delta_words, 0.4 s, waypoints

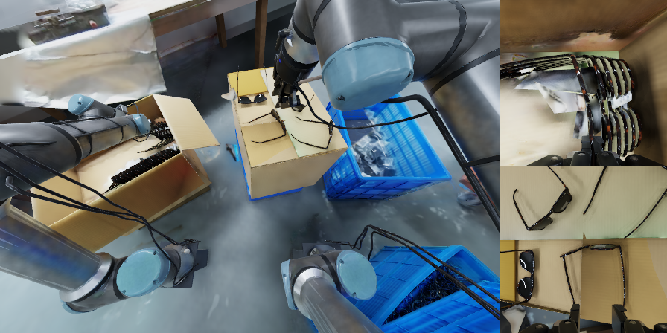R 81 313 380, -9 93 34, 23 36 -91, 34. L -517 667 541, 29 90 31, 85 -40 36, 5. Camera 1108, 0 89 45, 100 0 0

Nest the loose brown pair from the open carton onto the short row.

R open 1 L right 1 down 3 away 1 tipaway 0 open 13
